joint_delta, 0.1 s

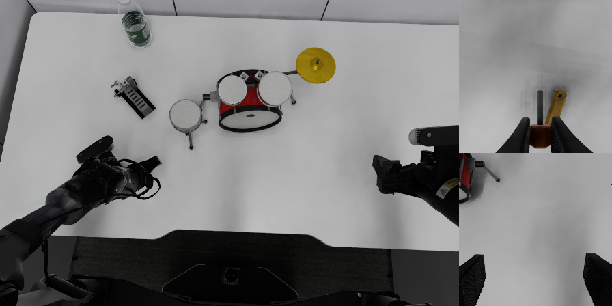R joints 10 60 -55 0 55 0, 268 -265 274, 56 11 -82, 16 -99 -2, 76. L joints -22 87 -35 10 31 -65, 243 241 53, 18 1 -98, 61 -79 10, 15. Camera 100 16 864, 27 2 -96, 6 -100 0

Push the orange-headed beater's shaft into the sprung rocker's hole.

R500500500500500500499 L552512456367542559485
